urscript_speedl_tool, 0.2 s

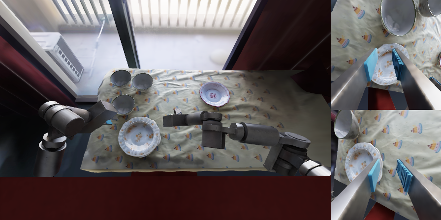R 30 639 270, -37 87 31, 93 33 19, 30. L -241 615 267, 19 93 32, 80 -33 50, 26. Base. Head 0 62. Camera 767, 1 89 47, 100 -1 0

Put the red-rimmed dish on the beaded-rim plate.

speedl(in_tool([0.021, 0.019, -0.027, 0.00, 0.00, 0.00]), a=5) # right
rq_move(157) # right
speedl(in_tool([0.043, 0.022, -0.019, -0.02, 0.01, 0.00]), a=5) # left
rq_move(167) # left
set_base([0.000, 0.000, 0.00])
set_head([0.00, 0.00])
